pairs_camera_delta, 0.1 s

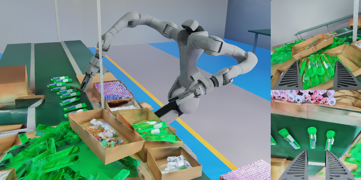R -369 -11 1998, -45 89 8, 46 31 -83, 58. L 212 64 1551, -89 43 -16, -21 -6 98, 119. Camera 818, 0 -94 -34

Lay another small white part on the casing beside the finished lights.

done
